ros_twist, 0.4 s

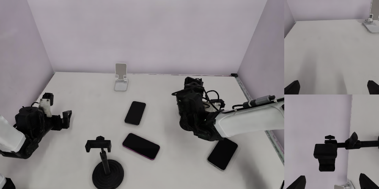R 383 -186 197, 95 -27 -16, -17 -2 -99, 76. L 373 366 83, 94 -9 -33, -9 -100 1, 94. Camera -170 4 676, 75 1 -67, 2 -100 1

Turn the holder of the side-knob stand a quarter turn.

right_twist: {linear: {x: 0.001, y: 0.000, z: 0.001}, angular: {x: 0.00, y: 0.01, z: 0.01}}
right_gripper: {position: 0.076}
left_twist: {linear: {x: 0.000, y: 0.000, z: 0.000}, angular: {x: 0.00, y: 0.00, z: 0.00}}
left_gripper: {position: 0.094}
